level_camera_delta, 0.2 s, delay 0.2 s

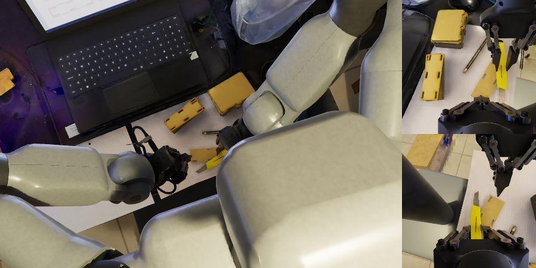R 51 1255 147, -26 95 -18, -58 0 82, 20. L -27 1249 148, 41 87 28, 56 0 -83, 0. Camera 1283, 0 99 16, 100 0 0

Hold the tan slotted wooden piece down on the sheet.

R500500500500500500490 L510504502500501500500
